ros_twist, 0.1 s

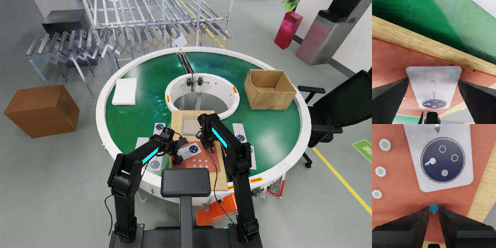R 432 -112 73, 0 -1 -100, 96 27 0, 14. L 380 46 71, 21 -42 -88, 90 44 0, 74. Camera -104 27 922, 64 -2 -76, -1 -100 2

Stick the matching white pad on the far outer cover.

right_twist: {linear: {x: -0.028, y: 0.023, z: 0.068}, angular: {x: 0.07, y: 0.06, z: -0.01}}
right_gripper: {position: 0.024}
left_twist: {linear: {x: 0.000, y: 0.000, z: 0.000}, angular: {x: 0.00, y: 0.00, z: 0.00}}
left_gripper: {position: 0.058}
